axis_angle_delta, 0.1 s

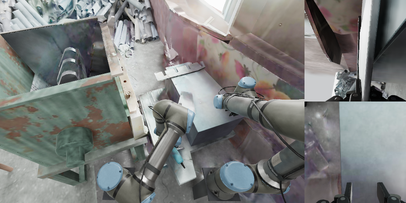R 434 -449 67, 5 -6 -100, 95 30 3, 40. L 557 -127 -1, 97 -22 6, 4 -10 -99, 7. Camera -127 66 920, 62 3 -79, 1 -100 -3

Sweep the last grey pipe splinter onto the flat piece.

right position: 0.0 0.0 0.0; gripper: 4.0
left position: 0.0 -0.2 -0.3; rotation: 0.81 0.45 -0.38 0.2; gripper: 0.0
